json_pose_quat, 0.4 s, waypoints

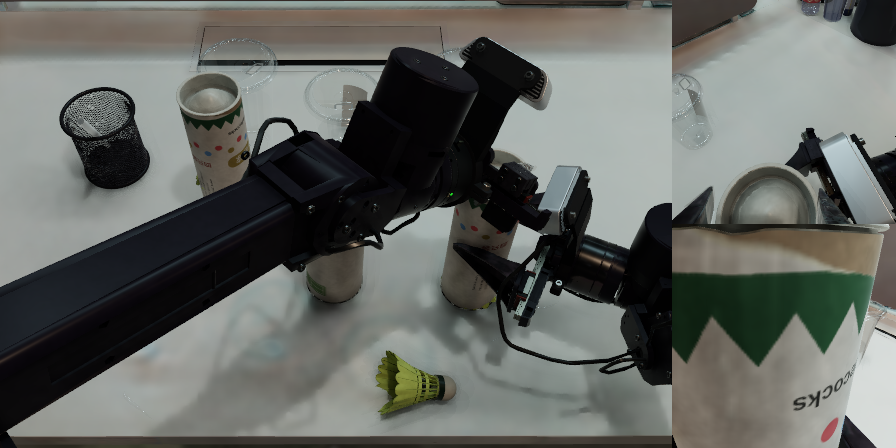R 425 -129 116, 46 89 -4, 89 -46 1, 64. L 419 -129 233, 60 -63 -50, -72 -69 0, 57. Camera -4 9 702, 59 1 -81, 1 -100 -1
{"right": {"position": [0.425, -0.129, 0.116], "rotation": [0.358, -0.614, -0.378, -0.593], "gripper": 0.064}, "left": {"position": [0.419, -0.129, 0.233], "rotation": [0.197, 0.797, -0.337, 0.461], "gripper": 0.057}}

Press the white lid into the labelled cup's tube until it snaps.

{"right": {"rotation": [0.357, -0.614, -0.379, -0.594], "gripper": 0.023}, "left": {"position": [0.417, -0.127, 0.224], "rotation": [0.196, 0.799, -0.342, 0.453]}}
